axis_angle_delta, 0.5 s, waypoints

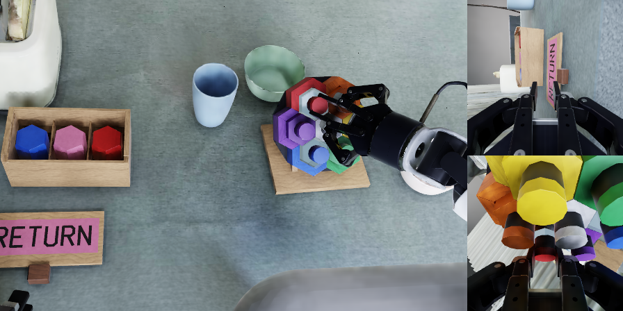R 508 -116 141, 73 59 -36, -67 47 -58, 27. L 240 332 71, 91 -27 -32, -34 -1 -94, 25. Camera -24 178 845, 53 -17 -83, -11 -99 13

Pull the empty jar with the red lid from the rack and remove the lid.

right position: -7.0 1.5 6.6; rotation: -0.10 0.97 0.20 6.8; gripper: 0.0
left position: 5.6 -11.3 0.1; rotation: -0.76 0.64 0.07 28.9; gripper: 6.3
